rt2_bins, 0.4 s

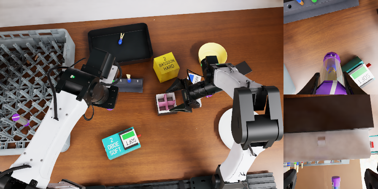R 313 -112 73, -6 83 -56, -100 -4 4, 76. L 293 113 207, 23 -8 -97, -32 -95 1, 26. Camera 21 11 915, 36 -2 -93, -8 -100 -1

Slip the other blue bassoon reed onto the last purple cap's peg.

0 130 122 146 119 121 130 47 146 91 123 123 138 149 255
